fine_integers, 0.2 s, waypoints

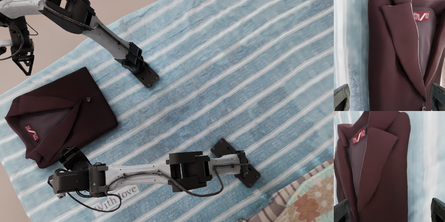R 307 -508 311, 54 47 -70, -20 -74 -65, 79. L 405 -144 305, 15 -66 -73, -16 -75 64, 80. Camera 188 94 1245, -14 -14 -98, -71 70 0
30671,-50828,31132,-23811,5049,-6232,7936,40485,-14426,30525,24041,-1291,2637,7985

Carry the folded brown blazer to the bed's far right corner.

30495,-50586,31017,-23640,5121,-6085,7961,40358,-14588,30990,23962,-1363,2718,8051
